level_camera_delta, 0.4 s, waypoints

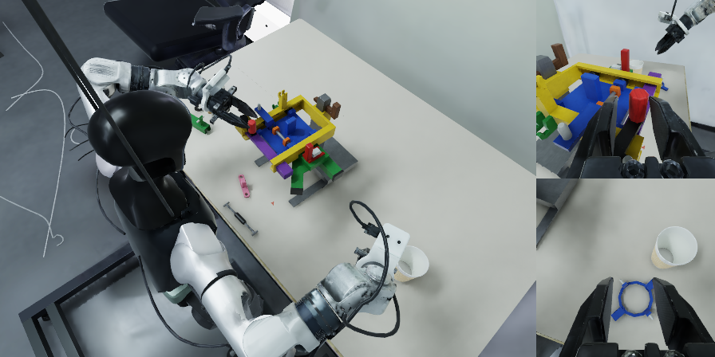R 216 649 211, 36 76 55, 85 -1 -53, 33. L -42 564 501, 85 16 -51, -52 3 -85, 28. Camera 824, 0 85 52, 100 0 0

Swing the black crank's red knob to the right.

R500500500500500500499 L505502494498501500501
